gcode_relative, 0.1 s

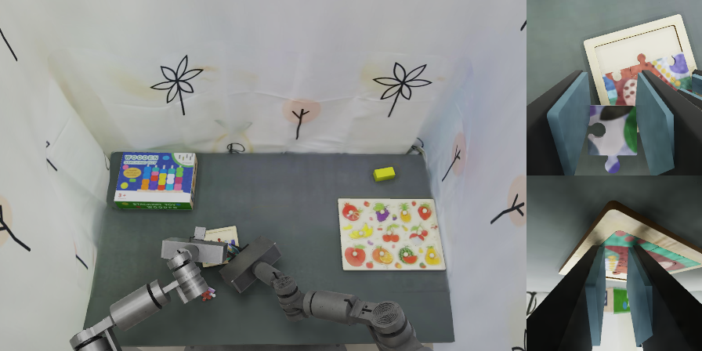R 449 86 24, 52 49 -70, -67 74 1, 13. L 455 164 66, 43 -5 -90, -12 -99 0, 28. Camera 19 -17 1295, 47 1 -88, -1 -100 -2

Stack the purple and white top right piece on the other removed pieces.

T1 G91 G1 X0.0 Y0.0 Z0.0 A0.0 B0.0 C0.0 S13.9
T2 G91 G1 X-4.4 Y0.1 Z1.3 A-0.1 B-0.2 C-1.1 S25.3
